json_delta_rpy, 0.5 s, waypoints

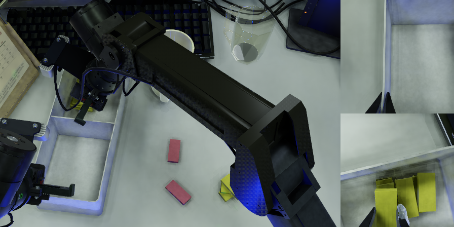R 426 118 52, 20 42 -88, 94 -35 4, 19. L 260 189 60, 56 -8 -83, -14 -99 0, 2. Camera -5 -5 711, 51 -4 -86, -1 -100 4

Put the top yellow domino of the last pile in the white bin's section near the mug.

{"right": {"position": {"x": -9.5, "y": -15.7, "z": 32.6}, "rotation": {"roll": -1.1, "pitch": 1.4, "yaw": -3.8}, "grip": 0.39}, "left": {"position": {"x": -0.1, "y": 0.1, "z": -0.1}, "rotation": {"roll": 0.1, "pitch": 0.0, "yaw": -0.1}, "grip": 0.00}}
